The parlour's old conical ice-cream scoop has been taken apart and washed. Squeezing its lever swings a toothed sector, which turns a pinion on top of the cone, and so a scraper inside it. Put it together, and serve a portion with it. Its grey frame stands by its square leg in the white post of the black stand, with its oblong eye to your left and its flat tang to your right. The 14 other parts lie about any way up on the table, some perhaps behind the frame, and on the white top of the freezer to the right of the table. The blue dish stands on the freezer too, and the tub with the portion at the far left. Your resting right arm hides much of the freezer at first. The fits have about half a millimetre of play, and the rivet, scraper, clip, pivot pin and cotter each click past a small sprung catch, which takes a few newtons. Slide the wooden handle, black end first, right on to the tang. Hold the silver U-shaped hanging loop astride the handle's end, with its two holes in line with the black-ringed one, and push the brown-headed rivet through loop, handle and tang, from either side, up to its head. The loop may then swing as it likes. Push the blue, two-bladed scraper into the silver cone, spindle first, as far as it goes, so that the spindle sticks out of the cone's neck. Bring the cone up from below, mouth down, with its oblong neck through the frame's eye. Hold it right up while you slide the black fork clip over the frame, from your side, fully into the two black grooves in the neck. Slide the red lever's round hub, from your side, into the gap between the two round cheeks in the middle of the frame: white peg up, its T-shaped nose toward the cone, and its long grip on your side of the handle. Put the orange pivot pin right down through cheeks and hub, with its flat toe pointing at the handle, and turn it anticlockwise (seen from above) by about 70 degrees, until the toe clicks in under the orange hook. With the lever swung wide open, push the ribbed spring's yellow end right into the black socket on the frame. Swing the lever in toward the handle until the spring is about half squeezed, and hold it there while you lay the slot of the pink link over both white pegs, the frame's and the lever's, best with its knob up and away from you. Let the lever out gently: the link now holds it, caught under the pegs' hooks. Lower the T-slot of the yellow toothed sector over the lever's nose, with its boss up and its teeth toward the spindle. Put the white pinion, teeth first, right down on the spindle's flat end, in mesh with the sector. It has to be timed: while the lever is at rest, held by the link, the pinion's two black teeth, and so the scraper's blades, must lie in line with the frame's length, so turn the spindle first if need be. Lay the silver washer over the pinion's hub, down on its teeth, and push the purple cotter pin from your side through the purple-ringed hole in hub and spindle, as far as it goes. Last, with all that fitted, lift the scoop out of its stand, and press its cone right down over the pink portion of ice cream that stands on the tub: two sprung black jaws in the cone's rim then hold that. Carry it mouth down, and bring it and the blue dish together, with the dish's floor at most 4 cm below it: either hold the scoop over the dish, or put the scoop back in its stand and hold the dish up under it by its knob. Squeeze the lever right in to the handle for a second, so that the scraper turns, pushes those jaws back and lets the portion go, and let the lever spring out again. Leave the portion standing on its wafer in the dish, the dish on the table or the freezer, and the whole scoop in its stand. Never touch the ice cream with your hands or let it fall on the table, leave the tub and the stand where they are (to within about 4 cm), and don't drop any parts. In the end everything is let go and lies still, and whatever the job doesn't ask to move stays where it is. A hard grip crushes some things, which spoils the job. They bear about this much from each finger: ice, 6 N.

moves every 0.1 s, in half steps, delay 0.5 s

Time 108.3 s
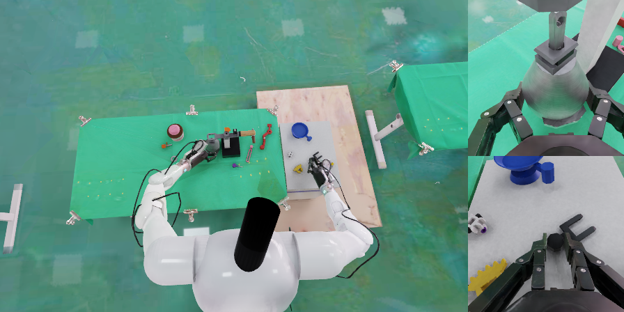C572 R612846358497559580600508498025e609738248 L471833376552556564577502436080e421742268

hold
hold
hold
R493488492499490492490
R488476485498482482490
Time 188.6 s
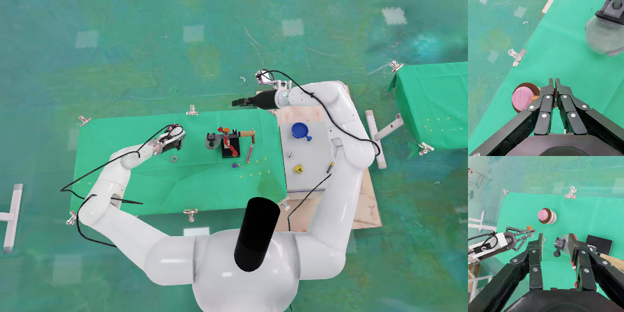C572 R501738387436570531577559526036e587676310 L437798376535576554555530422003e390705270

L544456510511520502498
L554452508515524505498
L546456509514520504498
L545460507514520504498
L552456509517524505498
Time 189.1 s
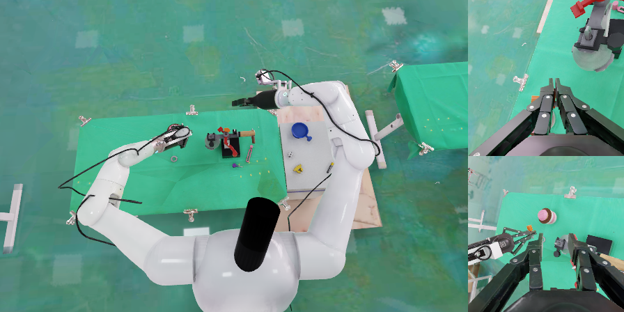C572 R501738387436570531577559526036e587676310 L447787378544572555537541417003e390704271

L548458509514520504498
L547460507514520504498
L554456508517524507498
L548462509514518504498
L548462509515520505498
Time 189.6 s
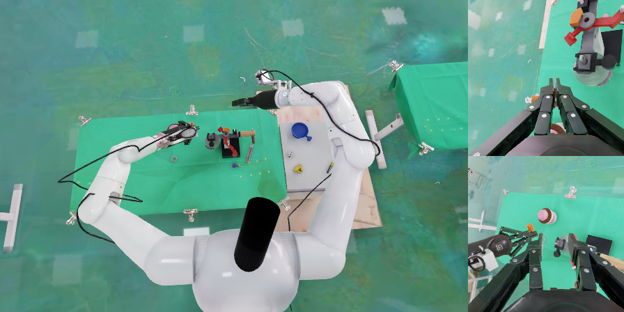C572 R501738387436570531577559526036e587676310 L459778379551567554518553417003e391703273

L553458507518524509498
L544462510515518505498
L544466506515518505498
L555462506520524508498
L542466506515518505498
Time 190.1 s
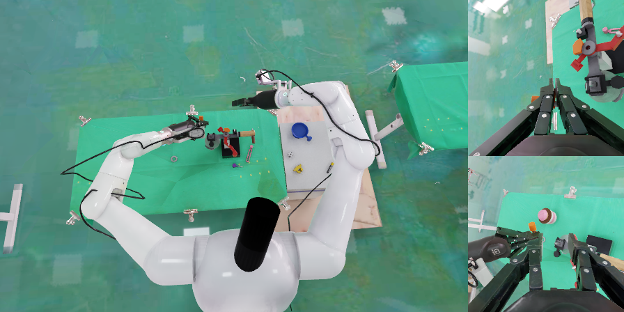C572 R501738387436570531577559526036e587676310 L470769380557564552500563422003e393702277

L544468506513518508498
L553464505519524510498
L542472504515516505498
L535478503513514506498
L539476503515518507498
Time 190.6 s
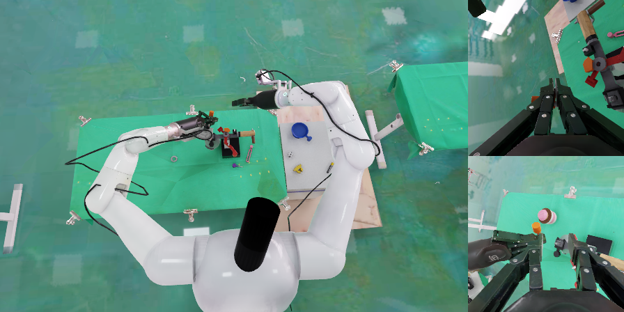C572 R501738387436570531577559526036e587676310 L482760381562560550482573434003e396702282

L543472502513518506498
L524484502508508504498
L522484503508508504498
L522488501508510504498
L522488501508508504498
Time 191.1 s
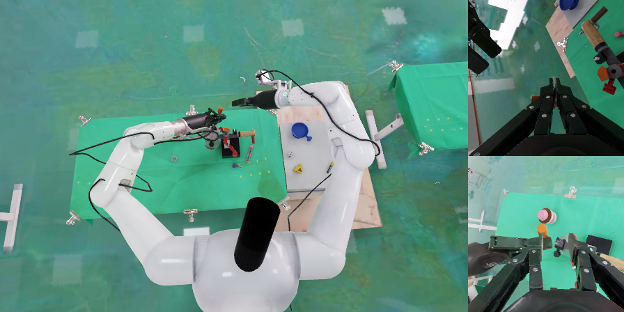C572 R501738387436570531577559526036e587676310 L492754381566559547466579449003e400700287

L517490500505506502498
Re503490497 L517488500505508502498
Re503490497 L517490500505508502498
L517490500505506502498
L515490501505504502498
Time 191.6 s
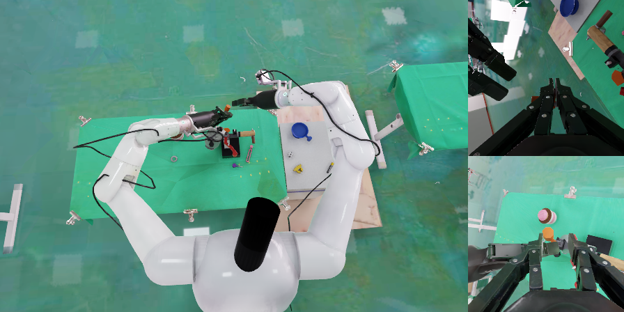C572 R501738387436570531577559526036e587676310 L497751381567559545459580457003e403699290

L509494501
L507496502
L505496502
L504496501
L503496501
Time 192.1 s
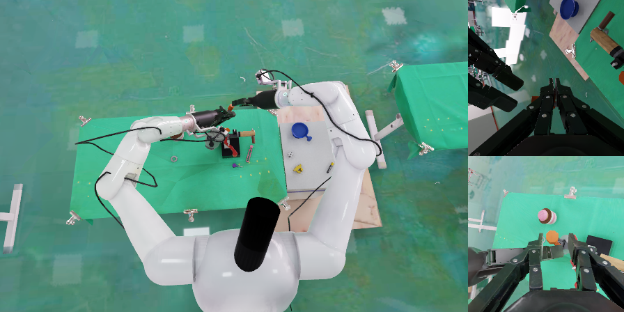C572 R501738387436570531577559527036e587675310 L500750381568559544455581463003e404699292

L503498501
hold
hold
hold
hold
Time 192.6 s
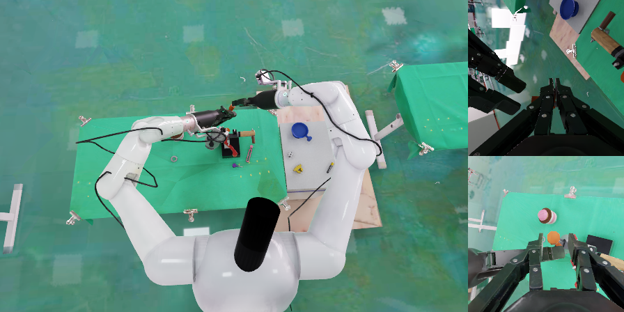C572 R501738387436570531577559526036e588675310 L501749381568559544454581463003e404699292

R494506502504502499500
R487512505506504498500
R489518504505504496500
R493518505505504496500
R493514505505502496500
R494514506
R493514505
R491514503
R492512503
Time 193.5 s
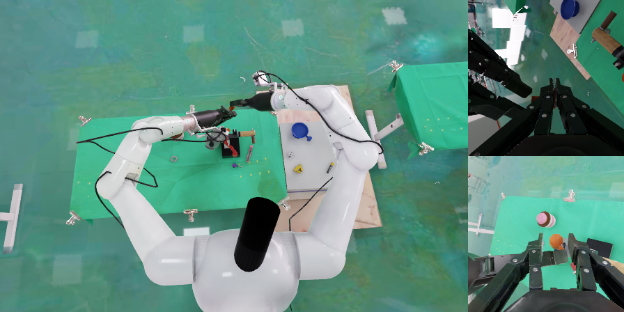C572 R498739388438570535578557527036e589676309 L501749381568558544454581463003e404699292

R496506501500500500465
R500504500500500500465
R501504502500500500477
R500502500500500500482
R499502498500500500482
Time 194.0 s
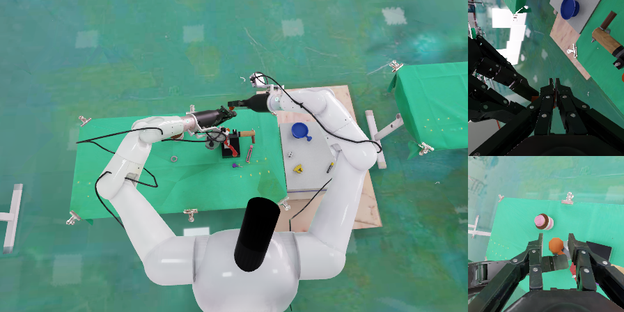C572 R496742389438570536579555527036e589677309 L501749381568558544454581463003e404699292

R500502500500500500482
hold
hold
hold
hold
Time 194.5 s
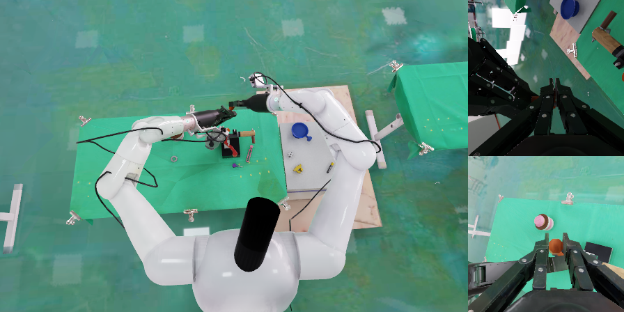C572 R496742389438570537579555527020e589677310 L501749381568559544454581463003e404699292

L500498500500500500514
L500498500500500500510
L500500500500500500506
hold
hold
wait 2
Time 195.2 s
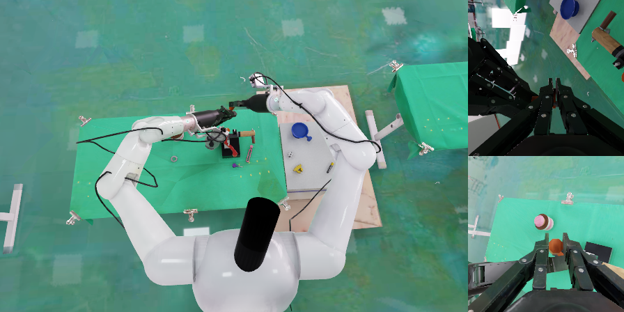C572 R496743389439570537579555527020e589677309 L501749381568558544454581463012e404698292

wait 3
L494494496
L487488492
L476480487
L469472483
L456500484507504495500
L447530487514508493500
L457538492505504496500
L469534502504500501500
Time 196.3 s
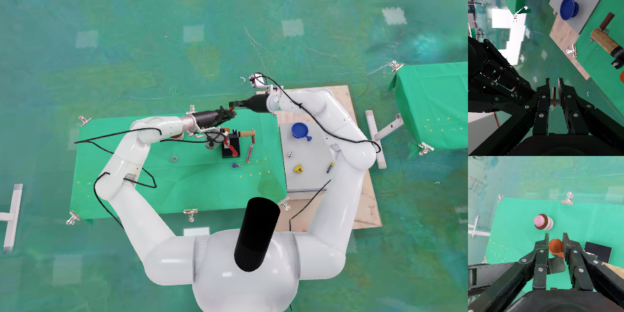C572 R496743389438570537579555527020e589677309 L499747379568559544454581463012e402699290

L472542510510500505500
L462564505506498506500
L463560515507498508500
L467562520508498510500
L473560520510498509500
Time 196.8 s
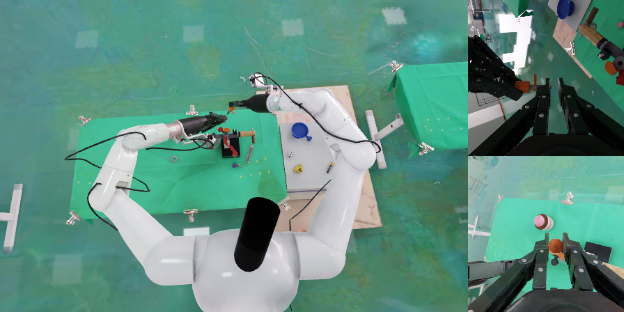C572 R496743389438570537579555527020e589677309 L490750377572553545454585473012e397704282

L478562521510498509500
L477564525510496511500
L479560524510496509500
L482560528512496511500
L483562531512496511500
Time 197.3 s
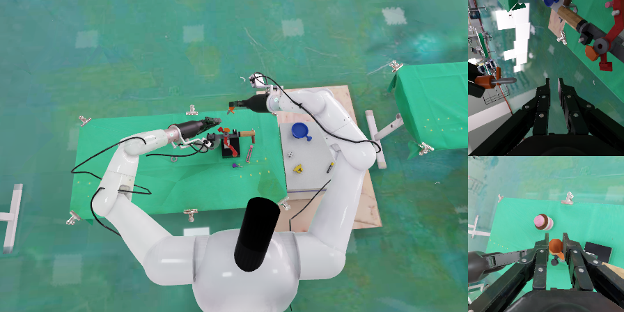C572 R496743389438570537579555527020e589677309 L482767380567555550448582479012e398710279

L486556526512496511500
L490534519508496506500
L495526515506498506500
L494526519506496506500
L493528517506498506500
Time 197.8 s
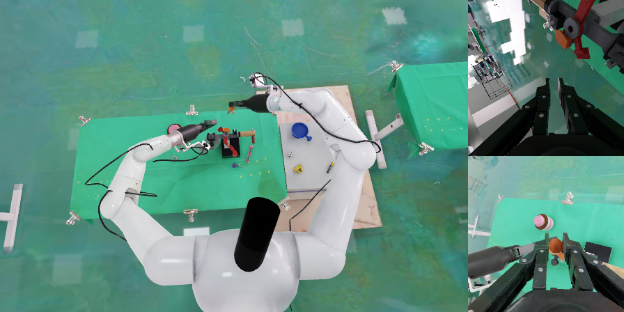C572 R496743389438570537579555527020e589677309 L477783387560556557440579486012e401718277

L495528510506500504500
L495518510505498502500
L496514508503496503500
L496514508
L500514506503500503500
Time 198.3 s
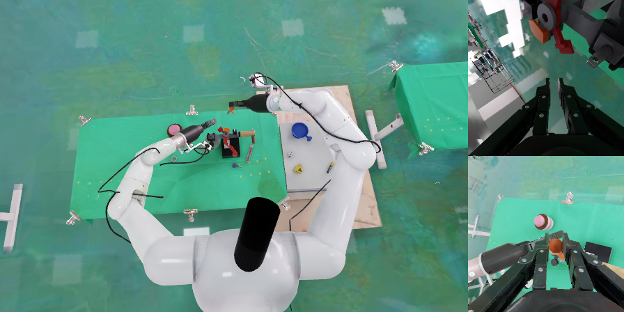C572 R496743389438570537579555527020e589677309 L475791391555555562436576490012e404723276

L498516507503500503500
L496510508
L498504505
hold
hold
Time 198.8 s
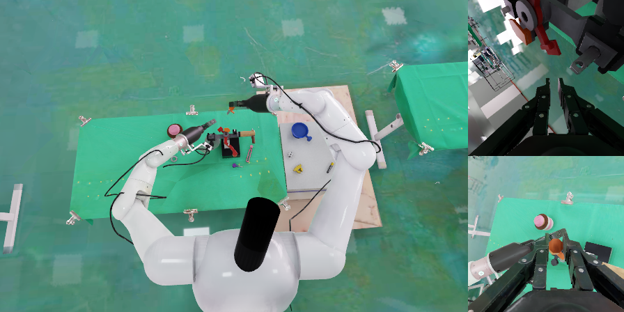C572 R496743389438570537579555527020e589677309 L474795394553555565434574492012e406726276

hold
hold
R492526488504492494490
R482554479509484488490
R482566474508482487490
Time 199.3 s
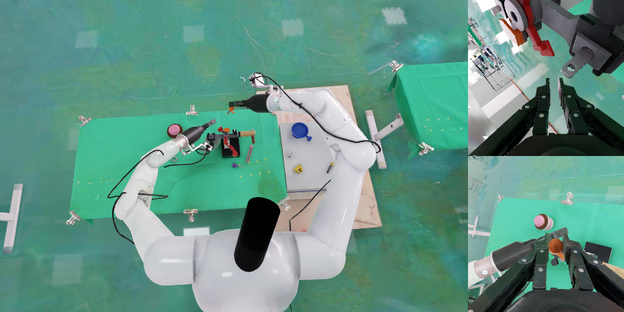C572 R496743389438570537579555527020e589678310 L474796394552554566433574492012e408727276

R485568476509482484490
R481568477513480483490
R484556478510482486490
R486556479512482487490
R485560482516478484490
R491548482511484488490
R493538487511486490490
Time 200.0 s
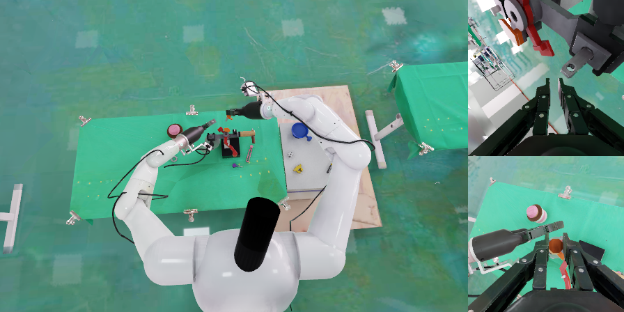C572 R492756384442574534579542545020e587682310 L474796394552554566433574492012e408727276

R492538488515484488490
R495540487511486488490
R494532489511486490490
R495528493513486489490
R497528491511486490490
